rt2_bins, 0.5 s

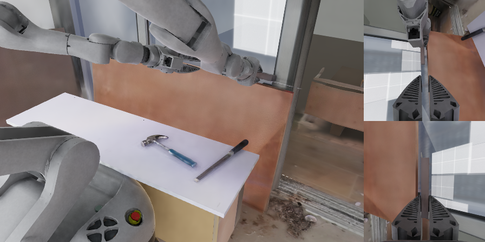R 777 -383 280, 90 -7 -43, 42 -4 90, 25. L 660 -173 324, 86 -38 -35, -34 7 -94, 24. Camera -325 -687 747, 73 43 -52, 51 -86 0

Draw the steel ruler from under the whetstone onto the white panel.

0 109 139 131 137 121 145 209 128 128 124 128 128 128 206
